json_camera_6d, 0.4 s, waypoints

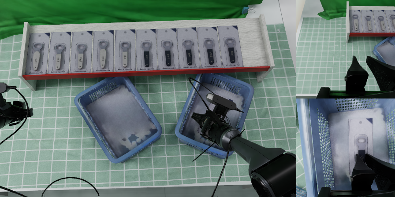R 221 84 1043, 18 2 98, 89 42 -17, 20. L -381 21 875, 0 -23 97, 100 -2 0, 34. Camera 1024, 0 -35 -94
{"right": {"position": [0.221, 0.084, 1.043], "rotation": [0.420, -0.905, -0.057, 0.890, 0.424, -0.170], "gripper": 0.020}, "left": {"position": [-0.381, 0.021, 0.875], "rotation": [-0.018, -0.974, -0.227, 1.000, -0.018, -0.001], "gripper": 0.034}}

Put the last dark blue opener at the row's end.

{"right": {"position": [0.221, 0.058, 0.986], "rotation": [0.429, -0.901, -0.068, 0.885, 0.435, -0.166], "gripper": 0.014}, "left": {"position": [-0.381, 0.022, 0.875], "rotation": [-0.017, -0.974, -0.227, 1.000, -0.018, 0.000], "gripper": 0.034}}
